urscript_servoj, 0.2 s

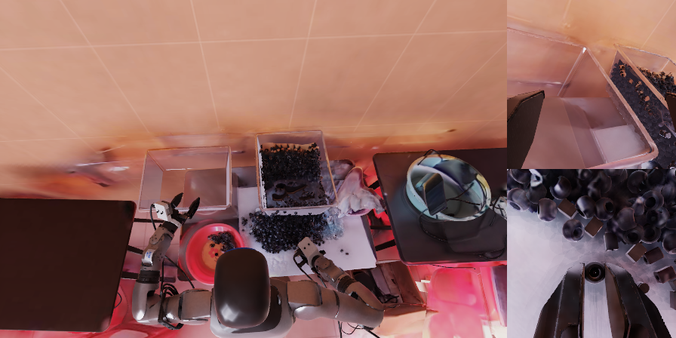R joints 17 -68 26 -20 42 11 4, 150 -211 12, 47 32 -82, 57 -82 1, 12. L joints -4 63 12 -16 -85 22 -9, 331 192 225, 86 -49 -10, -41 -81 43, 79. Camera 23 -13 1073, 43 -3 -90, -7 -100 0
servoj([0.2974, -1.1942, 0.4467, -0.3453, 0.7356, 0.1972, 0.0617]) # right
rq_move(219) # right
servoj([-0.0640, 1.0997, 0.2158, -0.2813, -1.4857, 0.3800, -0.1492]) # left
rq_move(9) # left

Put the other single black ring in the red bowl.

servoj([0.2968, -1.1936, 0.4469, -0.3419, 0.7341, 0.1932, 0.0653]) # right
rq_move(252) # right
rq_move(6) # left
